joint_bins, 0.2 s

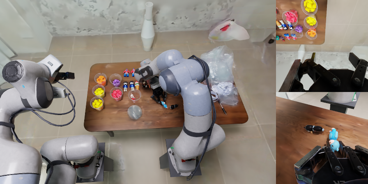R joints 20 36 -1 -114 -6 95 -5, 337 -220 15, -74 -37 -56, -46 89 1, 30. L joints 4 -62 7 -159 1 126 9, 353 362 394, 50 -2 -87, 0 100 -2, 88. Camera -117 -1 1090, 46 -3 -89, -6 -100 0

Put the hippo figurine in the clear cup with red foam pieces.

129 126 128 127 128 128 128 1 128 128 128 128 128 128 128 255
